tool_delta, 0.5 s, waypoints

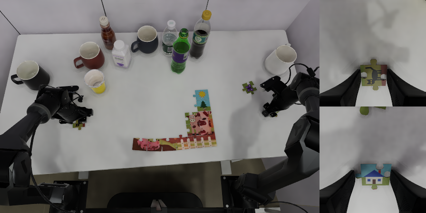R 452 835 306, 0 100 0, 84 0 54, 60. L -294 835 258, 0 100 1, 99 0 10, 44. Camera 848, 2 94 35, 100 -2 0

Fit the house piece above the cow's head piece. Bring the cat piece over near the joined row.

R524458471500500511493 L494535469500500520494
